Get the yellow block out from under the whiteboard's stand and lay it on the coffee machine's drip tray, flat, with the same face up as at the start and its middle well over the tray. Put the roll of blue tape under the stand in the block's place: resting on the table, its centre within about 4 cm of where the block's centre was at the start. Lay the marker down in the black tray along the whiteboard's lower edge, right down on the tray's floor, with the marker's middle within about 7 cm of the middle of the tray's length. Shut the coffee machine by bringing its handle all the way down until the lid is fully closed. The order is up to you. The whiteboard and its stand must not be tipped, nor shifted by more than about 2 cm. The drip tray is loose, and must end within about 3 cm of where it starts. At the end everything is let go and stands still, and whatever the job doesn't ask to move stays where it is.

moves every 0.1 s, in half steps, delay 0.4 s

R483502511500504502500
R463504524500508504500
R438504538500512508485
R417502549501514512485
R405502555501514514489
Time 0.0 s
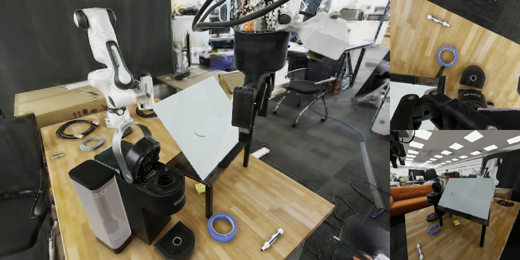C530 R524551333507600507451510414089e626475272

R426500544501512510500
R424500544501512510490
R420498547501512512488
R411496553503512514491
R424496544501510512500
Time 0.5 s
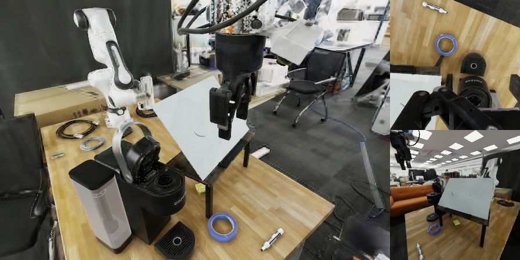C530 R514552338502600508445508417074e620474276

R422498546503510512489
R417498551503512512489
R409498555505512514492
R425498548505510510500
R423500550505510510489
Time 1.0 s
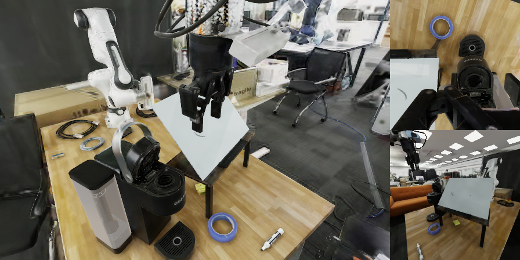C530 R503553345495599509441505420063e612473282

R419500555505510512489
R411498561507512514492
R427498552507510510500
R423500552505510510489
R417498553505510512489
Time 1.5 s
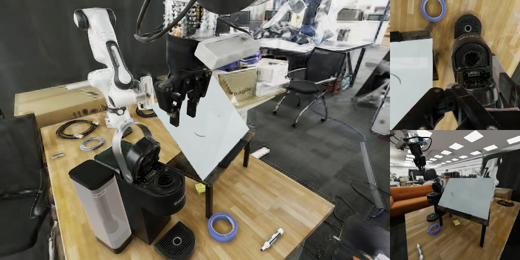C530 R489554352488599511435500424045e603474289

R407498557505512514492
R423498550505510512500
R421500551505510512489
R415500553505510512489
R407498555505512514492
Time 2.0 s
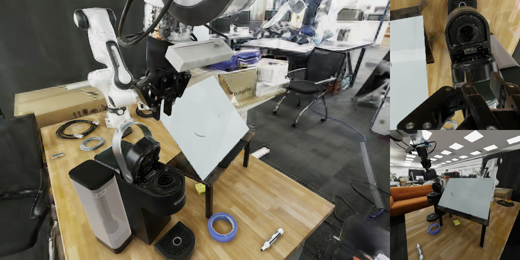C530 R476554360481597514431496428030e595476296

R420500547505510510500
R419502551505510510481
R413500553505512512481
R405498557507512514484
R418500547507510512493
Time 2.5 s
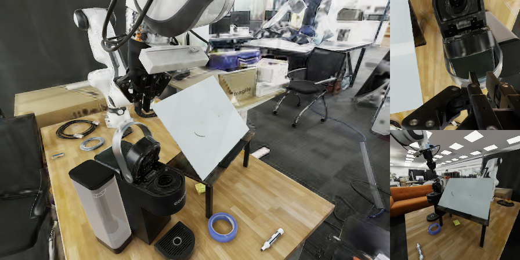C530 R463555368474595517427492432019e586479302

R420514547505512512500
R419528549505514512500
R419534553503516512500
R429556548503518510500
R440572541500518508500
